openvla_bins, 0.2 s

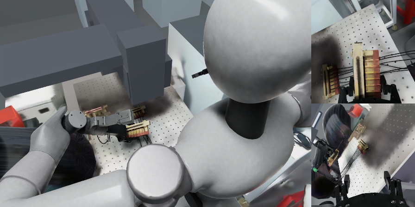R 195 -136 1003, -93 38 4, 1 -7 100, 70. L -97 111 838, 66 19 73, 17 91 -39, 53. Camera 816, 0 -65 -76

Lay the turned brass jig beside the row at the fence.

128 128 128 128 128 128 255 124 129 132 124 124 127 43
